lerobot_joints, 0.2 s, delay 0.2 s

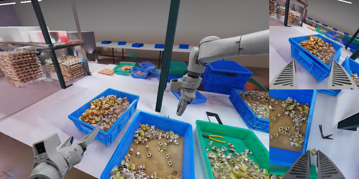R joints 46 -50 -124 -101 42 -51 59, 378 -239 148, 1 7 -100, 98 -20 0, 23. L joints 141 -18 -10 -166 -18 31 -11, 212 261 165, 92 0 -38, 13 -94 32, 119. Base. Camera -119 26 594, 87 0 -50, 0 -100 0
{"right_j1.pos": 45.9, "right_j2.pos": -50.0, "right_j3.pos": -123.9, "right_j4.pos": -100.9, "right_j5.pos": 41.8, "right_j6.pos": -50.5, "right_j7.pos": 58.6, "right_grip.pos": 19, "left_j1.pos": 140.7, "left_j2.pos": -17.7, "left_j3.pos": -9.7, "left_j4.pos": -166.3, "left_j5.pos": -17.5, "left_j6.pos": 31.4, "left_j7.pos": -11.0, "left_grip.pos": 99, "forward.pos": 0.0, "left.pos": 0.0, "turn_left.pos": 0.0}

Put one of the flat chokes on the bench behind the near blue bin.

{"right_j1.pos": 39.3, "right_j2.pos": -46.6, "right_j3.pos": -121.9, "right_j4.pos": -92.1, "right_j5.pos": 43.5, "right_j6.pos": -50.7, "right_j7.pos": 54.9, "right_grip.pos": 5, "left_j1.pos": 140.7, "left_j2.pos": -17.7, "left_j3.pos": -9.7, "left_j4.pos": -166.3, "left_j5.pos": -17.5, "left_j6.pos": 31.4, "left_j7.pos": -11.0, "left_grip.pos": 99, "forward.pos": -0.1, "left.pos": -0.1, "turn_left.pos": 0.0}
